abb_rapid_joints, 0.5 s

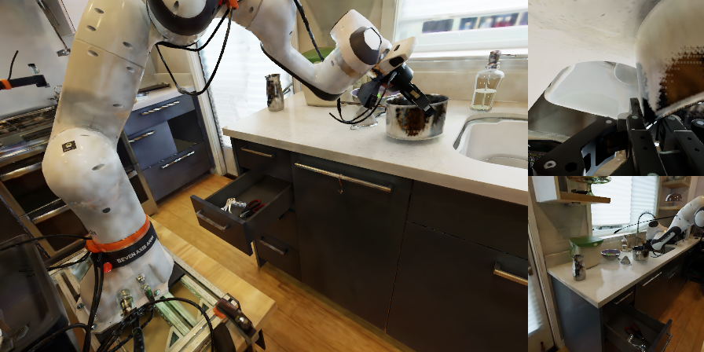R joints -16 35 -15 -89 -39 156 63, 721 -424 105, 34 -60 -73, 85 53 -4, 9. Camera -94 -567 377, 61 61 -51, 65 -75 -14
MoveAbsJ [-16.0,35.0,-14.9,-88.6,-38.5,155.7,62.9], vmax, fine, tool0;
g_MoveTo 8.8;

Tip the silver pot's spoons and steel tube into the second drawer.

MoveAbsJ [-16.6,38.4,-14.8,-86.3,-38.3,159.1,64.8], vmax, fine, tool0;
g_MoveTo 0.3;
